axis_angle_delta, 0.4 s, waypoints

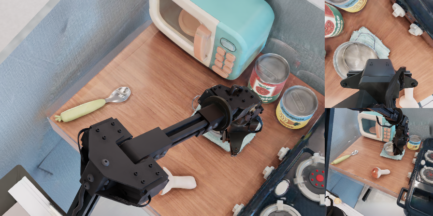R 384 -41 40, 4 5 -100, -73 -68 -6, 9. Camera 50 -174 864, 32 28 -90, 66 -75 0

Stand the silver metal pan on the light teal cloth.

position: 0.1 -0.1 0.1; rotation: 0.40 -0.86 -0.31 0.6; gripper: 3.0
